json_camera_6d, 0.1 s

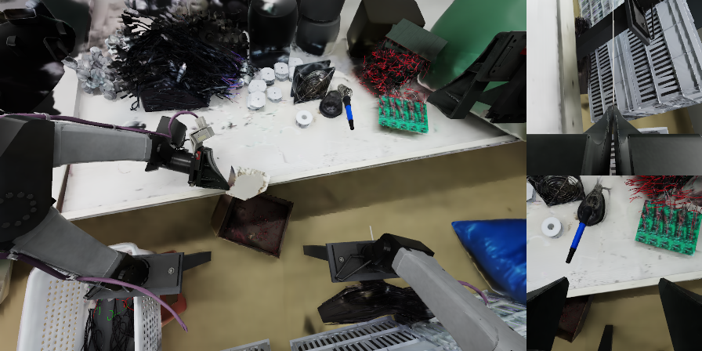R 334 -136 315, -5 -62 78, 100 -3 4, 87. L -103 25 517, 97 24 7, -1 34 -94, 0. Camera 551, 2 -33 -94
{"right": {"position": [0.334, -0.136, 0.315], "rotation": [0.004, -0.781, -0.625, 0.999, -0.025, 0.037], "gripper": 0.087}, "left": {"position": [-0.103, 0.025, 0.517], "rotation": [0.247, -0.910, -0.335, -0.014, 0.342, -0.940], "gripper": 0.000}}

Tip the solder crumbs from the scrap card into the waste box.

{"right": {"position": [0.334, -0.136, 0.315], "rotation": [0.003, -0.780, -0.625, 0.999, -0.026, 0.037], "gripper": 0.087}, "left": {"position": [-0.101, 0.025, 0.515], "rotation": [0.260, -0.901, -0.346, -0.014, 0.355, -0.935], "gripper": 0.000}}
